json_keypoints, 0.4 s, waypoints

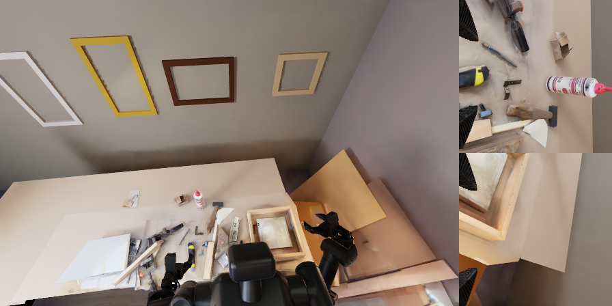R 379 -429 205, 74 35 -58, 40 -92 -4, 95. L 249 330 162, 76 -8 -64, -9 -100 1, 82. Camera -49 58 1336, 66 -3 -75, -7 -100 -2
{"right": {"points": [290.2, -471.2, 274.2, 356.0, -376.9, 207.2, 401.9, -481.8, 202.8]}, "left": {"points": [157.0, 339.3, 239.0, 243.9, 279.1, 162.5, 253.1, 381.1, 161.3]}}

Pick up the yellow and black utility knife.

{"left": {"points": [142.2, 311.8, 198.4, 227.7, 268.4, 113.5, 224.6, 357.6, 111.7]}}
